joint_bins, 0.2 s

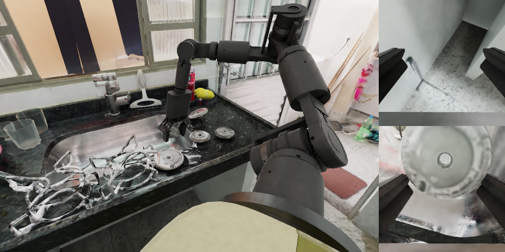R joints 44 39 -43 -77 120 82 32, 470 -519 -2, 13 10 -99, -28 -95 -13, 71. L joints -81 -90 104 -99 19 45 -21, 601 415 -353, 74 2 -67, 1 -100 -1, 78. Torso joints 31. Base. Head -57 32. Camera 87 -43 435, 46 -71 -53, -84 -54 0

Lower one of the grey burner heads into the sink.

108 152 95 126 146 87 122 219 128 128 128 128 128 128 128 255 128 128 128 128 128 128
